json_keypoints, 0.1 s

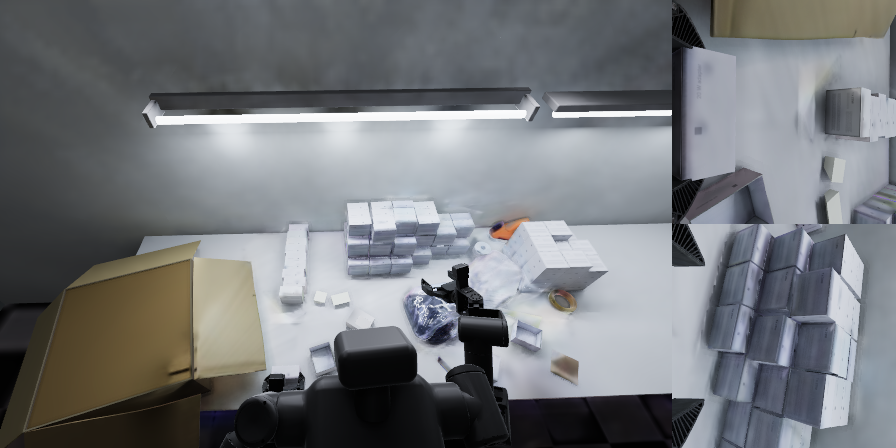R 488 -323 245, 81 23 -54, 28 -96 0, 108. L 191 247 73, 77 1 -64, 1 -100 0, 96. Camera -90 72 1263, 64 -2 -77, -3 -100 0
{"right": {"points": [391.2, -351.3, 310.1, 470.3, -261.9, 245.0, 506.1, -384.8, 245.5]}, "left": {"points": [98.0, 246.0, 149.0, 191.3, 188.9, 72.8, 189.8, 304.8, 72.3]}}

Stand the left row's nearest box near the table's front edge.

{"left": {"points": [86.0, 246.5, 141.1, 178.8, 195.2, 65.0, 178.3, 298.1, 64.5]}}
